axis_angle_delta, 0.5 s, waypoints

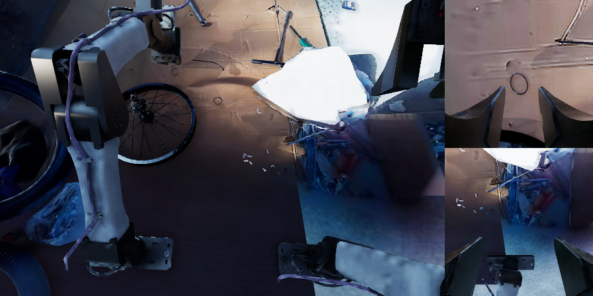R 274 -276 312, 49 0 -87, -2 -100 -2, 87. L 596 205 51, 63 -2 -78, -4 -100 0, 41. Camera 59 0 559, 39 3 -92, 4 -100 -1

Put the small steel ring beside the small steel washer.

right position: 0.0 0.0 0.0
left position: -0.4 0.2 -3.6; rotation: 0.22 0.68 -0.70 0.2; gripper: 4.1
